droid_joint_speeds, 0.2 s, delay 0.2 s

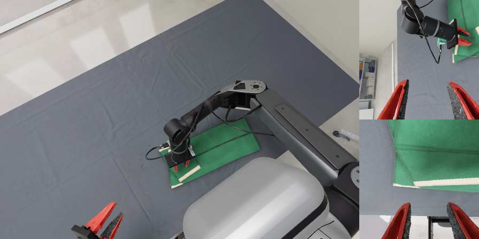R joints 20 166 -75 -3 -81 103, 289 9 85, -34 16 -93, -21 -97 -9, 36. L joints -56 85 -25 -17 37 65, 271 223 385, 38 -77 -51, -65 17 -75, 39. Camera 218 67 926, 27 -19 -94, -58 -82 0

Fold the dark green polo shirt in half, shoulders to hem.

[-0.14, 0.17, -0.05, -0.29, 0.03, 0.50, 0.63, 0.00, 0.00, 0.00, 0.00, 0.00, 0.00, 0.59]
